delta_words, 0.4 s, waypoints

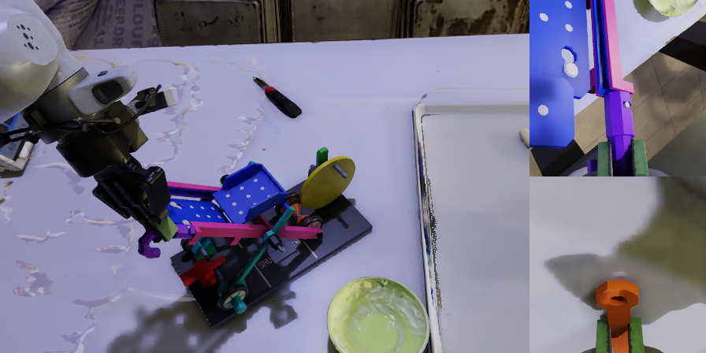R 517 827 446, -43 86 -25, 49 -1 -87, 13. L -186 569 382, 43 83 -35, 76 -54 -35, 15. Camera 846, -7 78 63, 100 9 0

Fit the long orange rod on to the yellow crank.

R close 13 L left 3 down 4 near 3 tipaway 3 cw 2 tipleft 2 close 15
